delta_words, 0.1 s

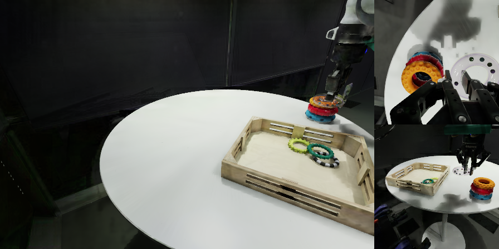R 473 236 574, 1 100 3, -79 3 -61, 23. Camera 350, -3 48 88, 100 5 0

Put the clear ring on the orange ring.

R right 16 up 4 away 35 tipnear 2 tipleft 1 close 23
